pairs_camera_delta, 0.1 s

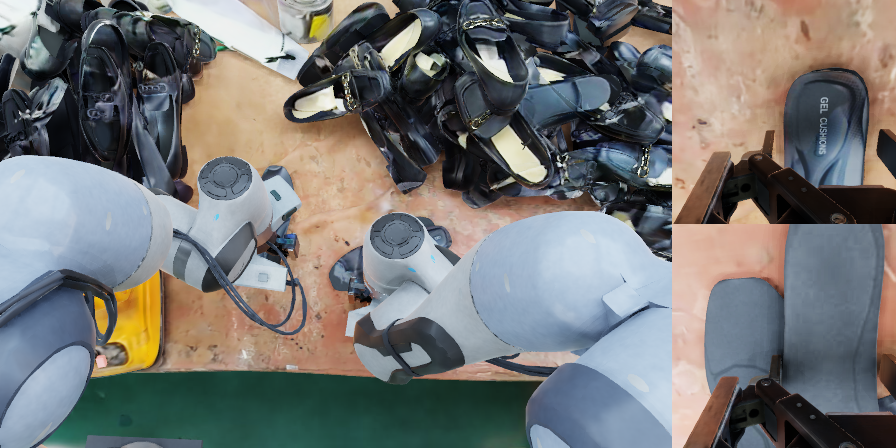R 97 153 965, 6 41 91, -99 -12 11, 77. L -138 59 988, 1 35 94, -99 -11 5, 80. Camera 952, 0 -40 -92

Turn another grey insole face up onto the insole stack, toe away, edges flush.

R: position x=+2 y=+0 z=-1 grip=-7 | L: position x=+0 y=-14 z=-32 grip=+8
